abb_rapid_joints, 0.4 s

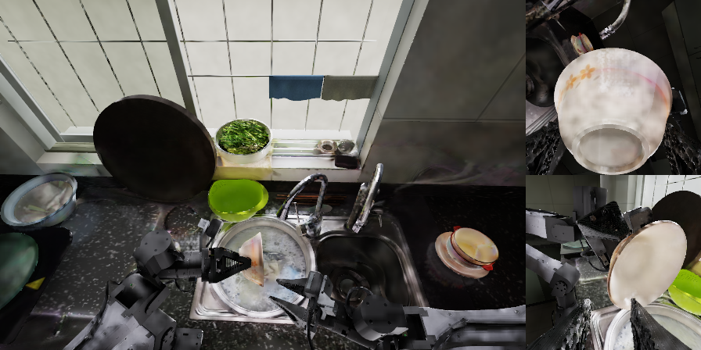R joints 89 46 22 24 19 1, 65 9 275, 35 94 -1, 94 -35 -1, 36. L joints -28 31 23 4 55 -60, 124 83 278, 11 -99 -5, -44 -9 89, 91. Camera -110 24 832, 67 4 -74, 4 -100 -2
T_ROB_R: MoveAbsJ [88.7,46.3,22.2,23.7,18.7,0.7], vmax, fine, tool0;
T_ROB_R: g_MoveTo 35.6;
T_ROB_L: MoveAbsJ [-27.8,31.5,22.7,4.3,55.1,-59.9], vmax, fine, tool0;
T_ROB_L: g_MoveTo 91.3;

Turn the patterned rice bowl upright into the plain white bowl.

T_ROB_R: MoveAbsJ [83.7,58.1,25.8,40.9,11.8,1.4], vmax, fine, tool0;
T_ROB_L: MoveAbsJ [-28.0,31.1,23.2,5.3,54.8,-60.2], vmax, fine, tool0;
T_ROB_L: g_MoveTo 50.6;
